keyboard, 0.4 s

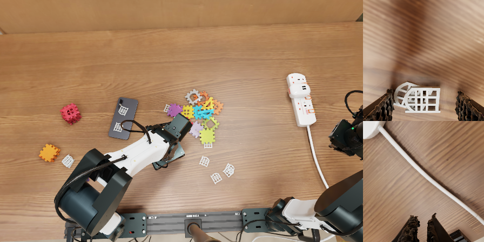R 451 764 187, -1 100 -1, 77 0 -64, 6. L -58 891 178, 0 100 3, 89 -1 46, 53. Camera 908, -1 94 33, 100 1 0

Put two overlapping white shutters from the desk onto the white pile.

R> x1 L> s1
